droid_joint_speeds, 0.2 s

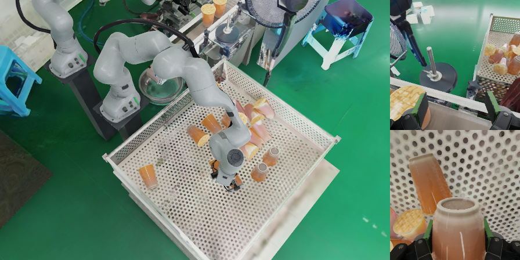R joints -62 58 -32 -89 41 125 2, 26 -862 -51, 7 15 -99, -92 39 -1, 69. L joints -6 32 -21 -108 -97 143 136, 622 -196 182, 26 -88 -40, -96 -29 2, 88. Camera -459 -1096 1399, 36 30 -88, 65 -76 0

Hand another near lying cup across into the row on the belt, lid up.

[0.12, -0.15, 0.00, -0.15, -0.06, -0.13, 0.06, 0.68, 0.00, -0.02, -0.03, -0.05, 0.02, -0.10, 0.01, 0.00]
